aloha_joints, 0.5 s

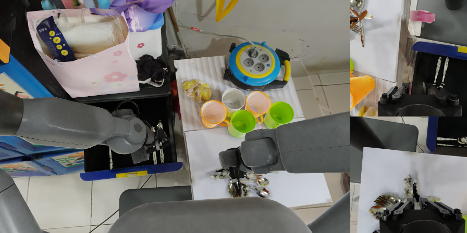R joints 82 59 -143 139 66 -21 -12, 256 -197 66, 4 9 -100, 99 15 5, 13. L joints 122 70 -67 -121 -7 10 23, 363 11 67, 16 -30 -94, -17 93 -33, 30. Camera 102 -17 976, 36 -2 -93, -6 -100 0
[2.121, 1.230, -1.163, -2.109, -0.115, 0.174, 0.403, 0.34, 1.429, 1.023, -2.504, 2.418, 1.150, -0.374, -0.204, 0.15]

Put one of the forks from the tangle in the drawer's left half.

[2.130, 1.227, -1.225, -2.157, -0.163, 0.233, 0.424, 0.36, 1.365, 1.162, -2.386, 2.438, 1.089, -0.376, -0.172, 0.00]
